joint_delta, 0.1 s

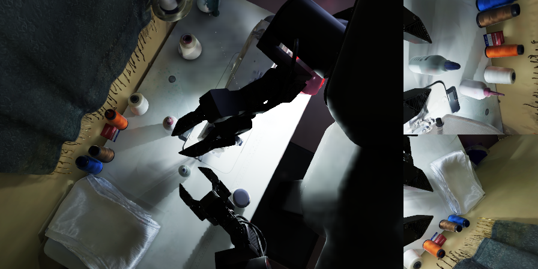R joints 2 -20 42 -154 -30 83 -20, 264 77 349, 49 57 -65, 76 -64 1, 36. L joints 20 43 -53 -95 27 -15 30, 223 131 83, 75 -29 -59, -35 -94 1, 68. Camera 179 149 1000, 8 -16 -98, -88 -47 0

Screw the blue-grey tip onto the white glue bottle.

R500500500500500500500499 L546547514421496513530499
